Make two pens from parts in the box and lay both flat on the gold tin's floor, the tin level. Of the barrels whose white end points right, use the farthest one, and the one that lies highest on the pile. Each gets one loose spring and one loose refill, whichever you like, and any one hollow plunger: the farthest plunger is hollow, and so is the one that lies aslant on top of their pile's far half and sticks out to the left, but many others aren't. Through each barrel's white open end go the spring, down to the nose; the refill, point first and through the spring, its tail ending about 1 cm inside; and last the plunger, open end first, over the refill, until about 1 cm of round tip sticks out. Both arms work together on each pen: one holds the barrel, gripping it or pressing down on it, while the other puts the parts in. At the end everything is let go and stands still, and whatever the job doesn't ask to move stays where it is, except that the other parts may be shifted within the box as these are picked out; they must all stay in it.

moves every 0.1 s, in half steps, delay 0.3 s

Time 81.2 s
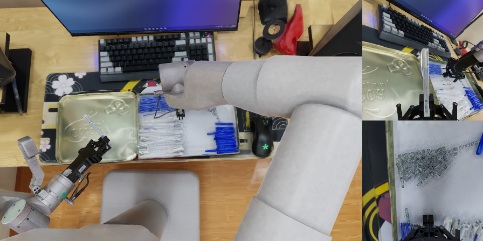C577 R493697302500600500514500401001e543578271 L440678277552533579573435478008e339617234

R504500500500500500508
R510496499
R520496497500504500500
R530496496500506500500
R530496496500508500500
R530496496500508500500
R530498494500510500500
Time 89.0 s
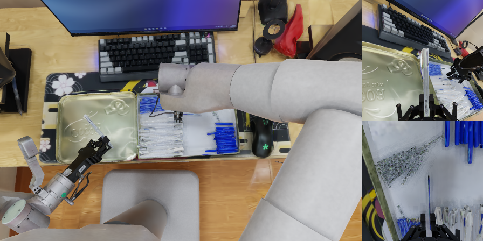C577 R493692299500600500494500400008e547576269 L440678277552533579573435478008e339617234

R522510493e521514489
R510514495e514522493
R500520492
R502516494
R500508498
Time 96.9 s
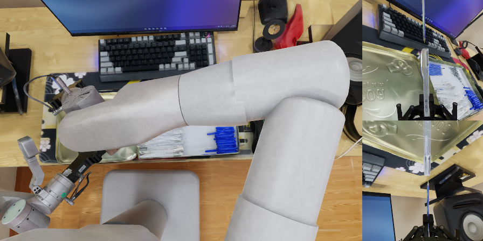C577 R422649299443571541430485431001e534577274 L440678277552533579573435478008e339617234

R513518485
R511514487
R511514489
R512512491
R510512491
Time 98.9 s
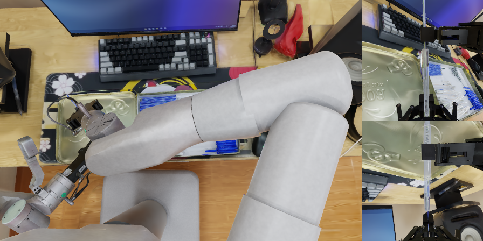C577 R428659291444571541430484431001e538581273 L440678277552533579573435478008e339617234

R506504498
R506504498
R504504496
R504502498
hold
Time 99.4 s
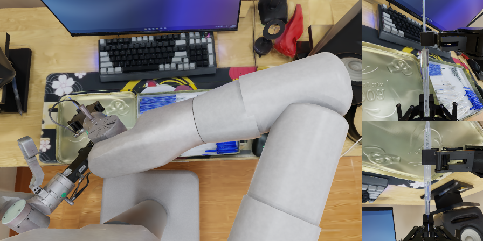C577 R428660290443571541430485431001e538582273 L440678277552533579573435478008e339617234

hold
hold
R502500502500502500512
R500500502500502500512
R500500500500500500509
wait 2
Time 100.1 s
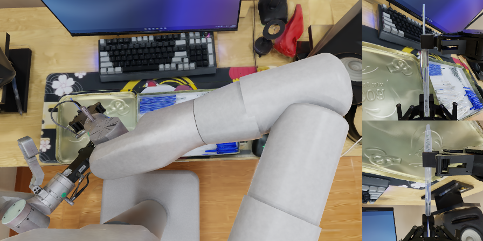C577 R429660290444571542429485431007e538582273 L440678277552533579573435478008e339617234

hold
hold
R494490506
R491480513
R489474517
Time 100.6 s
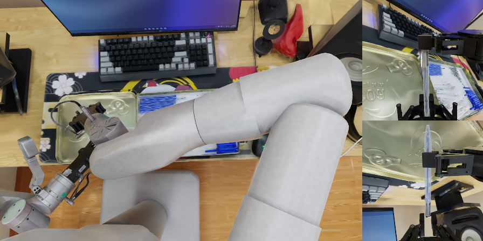C577 R429660290444571542429485431012e538582273 L440678277552533579573435478008e339617234

R493484510
R496494504
hold
hold
R498498502502498500500e500498500
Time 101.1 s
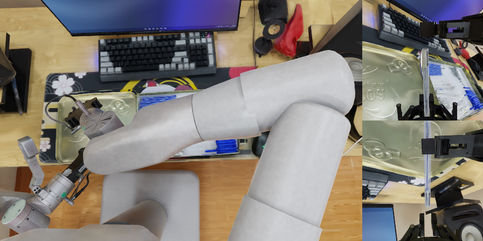C577 R428657292444572542429485431012e538581273 L440678277552533579573435478008e339617234

R500498508504494500500e504496498
R505500514510486499500e514492495
R515502521514480497500e524488491
R525508523514476495500e529486486
R537512524516472491500e535484482
R553524521515468485500e541484478
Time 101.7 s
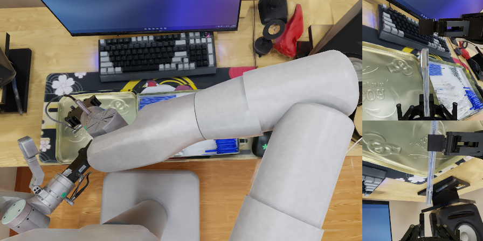C577 R427657293440569540437489423012e540579272 L440678277552533579573435478008e339617234

R571534518513466481500e543482476
R593546515511466475500e547480471
R615554514506468468500e546482469
R635560509502472462500e546484465
R651562508500476460500e546484463
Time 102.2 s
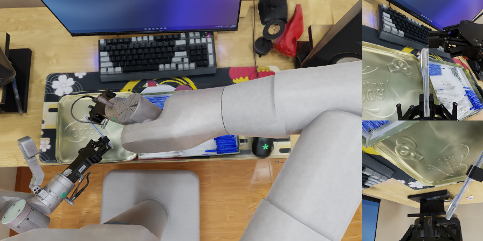C577 R438663295437572529461504408012e548576268 L440678277552533579573435478008e339617234

R664560501496480456500e544486464
R674554499492486454500e542488462
R674544493490492456500e538488462
R670534489488496461500e536490464
R655524486486500463500e530494466
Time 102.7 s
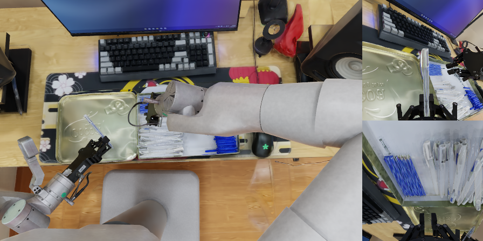C577 R474678295461591514490511401012e559572260 L440678277552533579573435478008e339617234

R637516487488502467500e526496471
R609510486491504474500e521496475
R581506488493504482500e515498481
R550502493497504490500e509498487
R522500497e506500494
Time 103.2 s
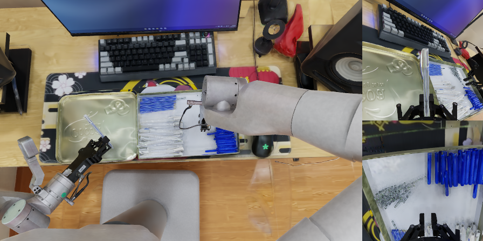C577 R515686290495600502496501400012e566570252 L440678277552533579573435478008e339617234

R506500500
hold
hold
hold
R504510504500498500500 L500500500498502500492
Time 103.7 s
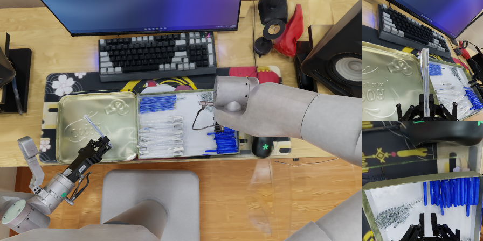C577 R521686289500600500494500400012e568570250 L440678277552533579573435478008e339617234

R509520510
R511528509 L500498502498502500492
R513530509498498498500
R510530507 L500498500498504498492
R506528504e498522506 L502500498494506496492e487492483
R502526498e502522504 L500500500494504498492e487488481
R502516494 L500498502494504496492
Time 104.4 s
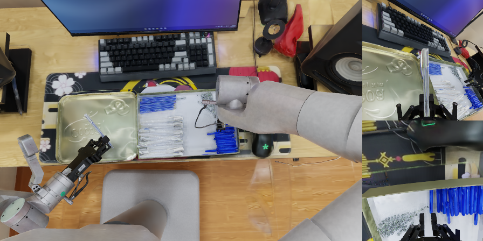C577 R523692292500600500496500400012e566572252 L441678277554534577572435478008e338615233

R502506496 L502498500494506496492
R494502500 L500496502494506496492
R486502501 L500494502494506496492
R482502499 L500494504486512493492
R482502499 L502494504477518491492
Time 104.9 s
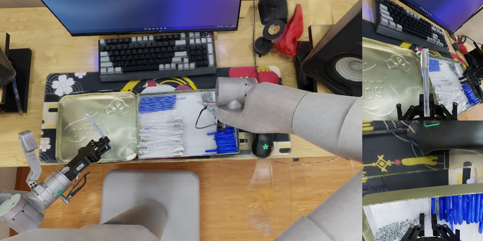C577 R523695292500600500496500400012e566575253 L441678277558537573570432478008e335613231

R488502499 L501488510477520491492
R494502498 L501484510477520491492
R498496498 L499484510478520493492
R500492498 L499486512478520495492
R491492488 L499486514478520495492
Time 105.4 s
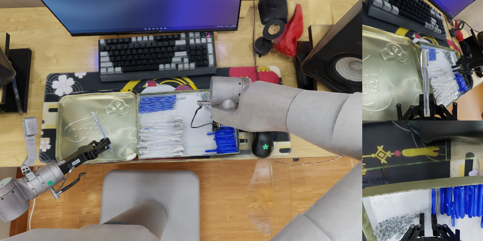C577 R520695293500600500496500400012e565575255 L442678275571546554563424482008e331604227

R485496481 L501486514478520495492
R485498485 L499486514486512497492
R494510492 L503486512486512497492
R500520498 L506488502480518497492
R500520498 L505486510486512497492
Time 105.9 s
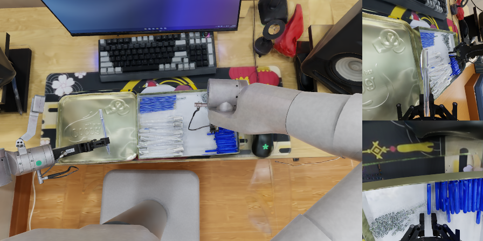C577 R518693291501600500496500400012e565575255 L442677276578553532559421487008e330599226

R500510498 L505484510484514497492
L506488502476520499492
R500502498500498500495 L505486512488512499492
R500502498500498500495 L505486512
R500502498500498500494 L504488502
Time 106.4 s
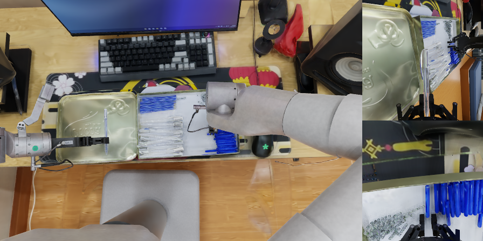C577 R518696290500600500496500400012e564577255 L442677275581558508559419493008e332598230

R498500498500500500495 L504490502
L504490502
L504490502
R500500500500500500504 L502492502
R500492500 L502496502
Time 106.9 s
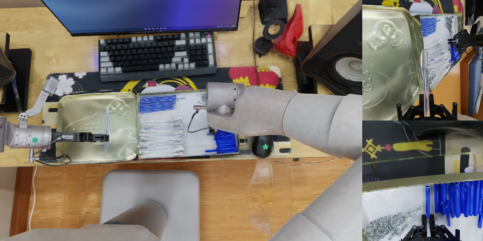C577 R518696290500600500496500400004e564577255 L442677276581558507559420492008e332598233

R500484500
R500480502
R502486504
R504486504
R504486502
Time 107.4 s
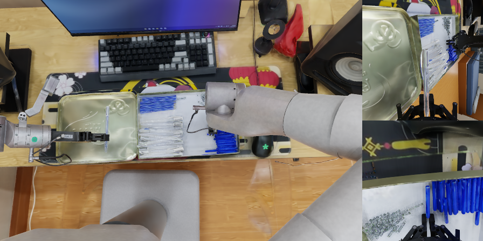C577 R518695290500600500497500400004e565576255 L442676276582557507558419493008e332597233

R504486504
R502486502
R504488502
R502488502
R504490504
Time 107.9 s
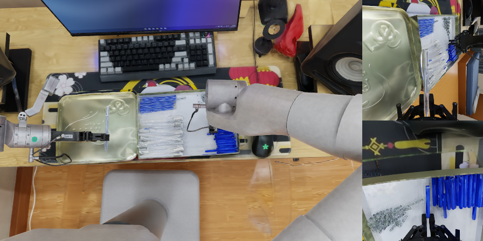C577 R518692290500600500497500400004e565574254 L442675276582557507558419493008e332597233

R502490504
R504492502
R504492502
R504492502
R502490502 Le498508492
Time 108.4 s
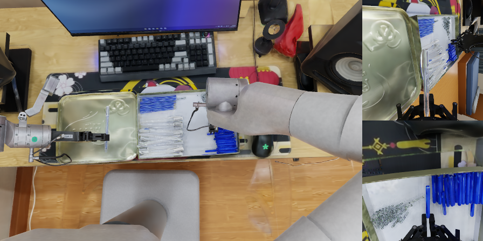C577 R517690290500600500497500400004e566573253 L442675276582557507558419493008e333598233

R502492502 Le498510492
R502492502 L498502498
R504492502 L496502498
R504492502
R504492502
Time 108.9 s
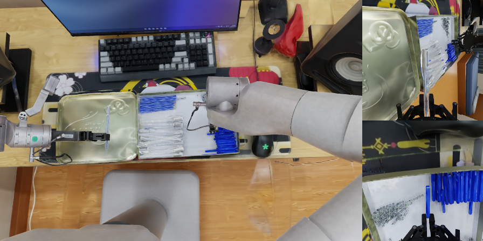C577 R517688290500600500497500400004e566572253 L443675277582557507557418493008e332599232

R502492502
R502494502
R502496502
R504498502
R504498502
